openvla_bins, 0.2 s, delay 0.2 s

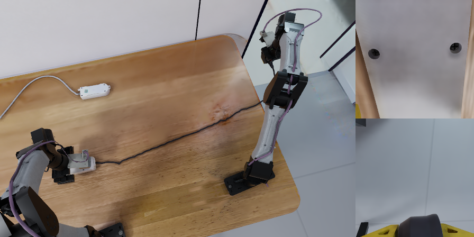R 425 -277 1032, 10 16 98, 93 -36 -4, 24. L -426 195 893, -1 38 93, 20 91 -37, 80. Camera 942, 0 -37 -93

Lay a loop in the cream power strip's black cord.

90 137 132 122 111 76 0 129 121 111 129 130 126 216
